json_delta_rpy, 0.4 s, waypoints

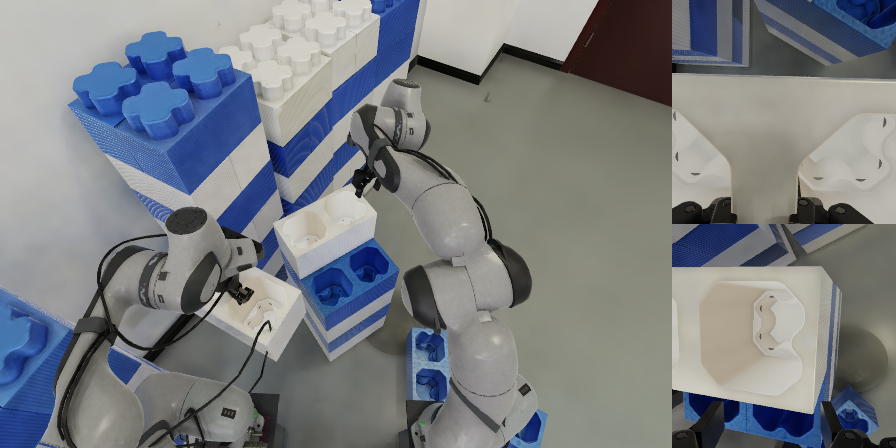R 607 -69 888, -16 20 -97, 59 -76 -26, 70. L 248 265 896, 0 0 -100, -42 -91 0, 28. Camera -87 -13 1752, 55 3 -83, 4 -100 -1

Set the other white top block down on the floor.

{"right": {"position": {"x": -39.6, "y": 95.0, "z": 48.1}, "rotation": {"roll": -10.4, "pitch": -8.3, "yaw": -1.3}, "grip": 0.80}, "left": {"position": {"x": 1.1, "y": 0.2, "z": -0.1}, "rotation": {"roll": -0.1, "pitch": 0.4, "yaw": 0.1}, "grip": 0.00}}
